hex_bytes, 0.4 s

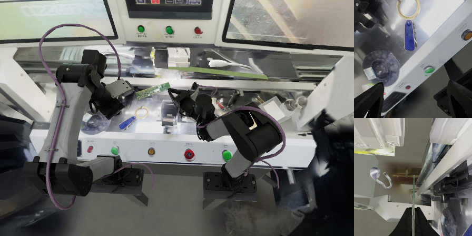R -30 670 499, -70 3 71, 8 100 3, 2. L -235 616 389, 5 97 24, 66 14 -74, 63. Camera 857, -1 87 49, 100 1 0

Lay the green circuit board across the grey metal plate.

72B77586087F68675BFFF9878287CC7FB82991549B
